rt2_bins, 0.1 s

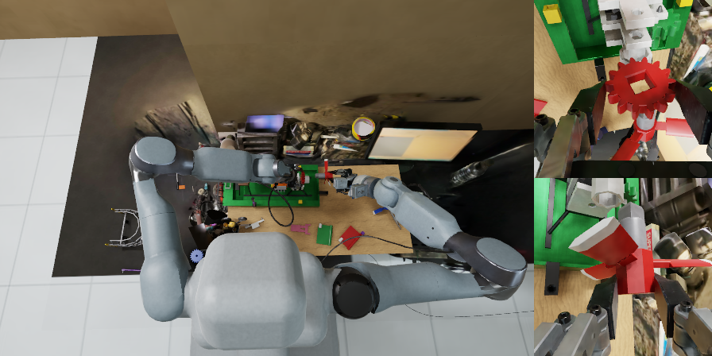R 417 -290 307, 46 48 -75, 85 1 52, 28. L 404 -171 321, 14 -50 -85, 98 -3 18, 54. Camera 60 -28 1460, 29 0 -96, -3 -100 -1

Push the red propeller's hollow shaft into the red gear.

0 129 130 120 130 126 127 221 128 128 128 128 128 128 156
